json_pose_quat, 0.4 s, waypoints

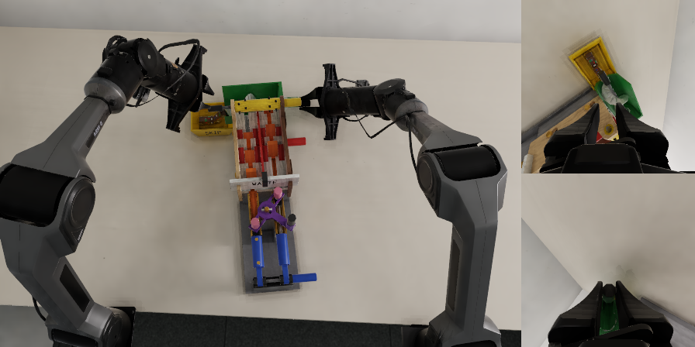R 505 -61 36, 33 68 -65, -86 -6 -51, 15. L 436 152 149, 28 -35 -89, 88 -29 39, 20. Camera -3 12 840, 38 3 -93, 5 -100 -1
{"right": {"position": [0.505, -0.061, 0.036], "rotation": [0.410, -0.725, 0.547, 0.081], "gripper": 0.015}, "left": {"position": [0.436, 0.152, 0.149], "rotation": [0.230, 0.802, 0.551, 0.016], "gripper": 0.020}}

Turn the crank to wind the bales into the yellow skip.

{"right": {"position": [0.489, -0.063, 0.039], "rotation": [0.408, -0.731, 0.541, 0.079], "gripper": 0.014}, "left": {"rotation": [0.230, 0.802, 0.551, 0.015]}}
